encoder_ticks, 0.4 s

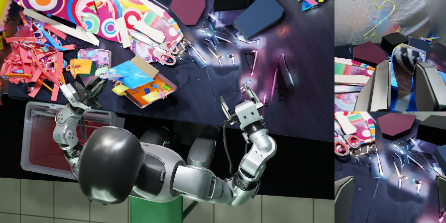R joints 3 -30 -44 -43 27 49 62, 236 -203 190, 75 57 -34, 60 -80 -1, 65. L joints 13 31 54 -46 -68 48 -38, 221 185 236, 81 -58 -1, -56 -79 24, 16. Camera 181 -173 934, -4 21 -98, 16 -96 -21
2083,1712,1547,1564,2356,2608,2757,65,2192,2405,2663,1528,1271,2593,1611,16

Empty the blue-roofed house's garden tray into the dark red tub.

2083,1712,1547,1564,2356,2608,2757,65,2309,2322,2821,1537,1270,2546,1511,0
